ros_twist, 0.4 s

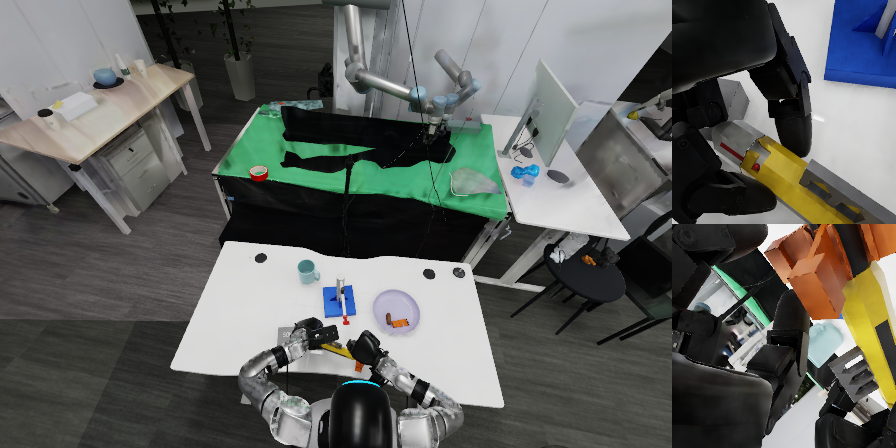R 267 -47 109, 53 -10 -84, 25 97 5, 36, tips -10 61 132, -9 107 130, -48 45 62. L 275 103 86, -31 -37 -88, -95 18 26, 27, tips 5 -71 131, 6 -103 130, -40 -46 63. Camera -86 56 1163, 66 2 -75, 5 -100 2

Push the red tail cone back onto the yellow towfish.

right_twist: {linear: {x: -0.019, y: -0.028, z: 0.024}, angular: {x: 0.28, y: 0.21, z: -0.37}}
right_gripper: {position: 0.052}
right_thumb: {thumb_x: -0.002, thumb_y: -0.013, thumb_z: 0.002}
right_index: {index_x: -0.003, index_y: 0.011, index_z: 0.002}
right_middle: {middle_x: 0.000, middle_y: 0.000, middle_z: 0.000}
left_twist: {linear: {x: 0.018, y: -0.020, z: -0.013}, angular: {x: -0.09, y: -0.28, z: 0.26}}
left_gripper: {position: 0.000}
left_thumb: {thumb_x: 0.000, thumb_y: 0.000, thumb_z: 0.000}
left_index: {index_x: 0.000, index_y: 0.000, index_z: 0.000}
left_middle: {middle_x: 0.000, middle_y: 0.000, middle_z: 0.000}
